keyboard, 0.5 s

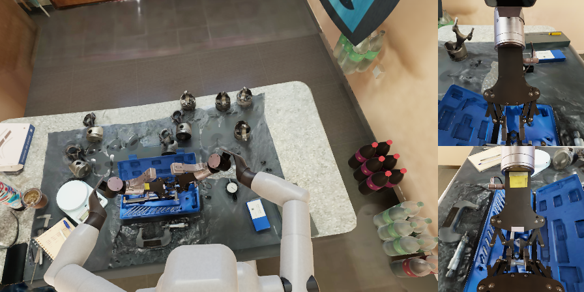R -214 1149 380, -80 58 -18, -22 0 98, 20. L -230 1166 376, 80 58 18, 22 -1 -98, 10. Camera 1264, -1 89 45, 100 2 0

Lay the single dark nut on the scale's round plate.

R> d65 r1 w25 e8 L> a69 r1 s6 q7 l1 x5
